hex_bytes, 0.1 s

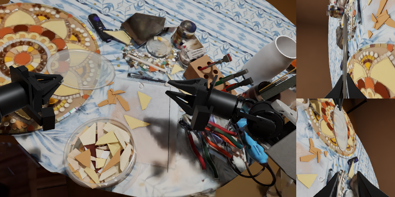R 152 455 246, -86 30 41, 0 -80 59, 26. L -115 508 268, 68 34 65, -9 92 -38, 4. Camera 629, 18 89 42, 98 -20 0

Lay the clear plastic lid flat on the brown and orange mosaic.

8007FA7F1800800800B4E79C8447C88067E681CFFF
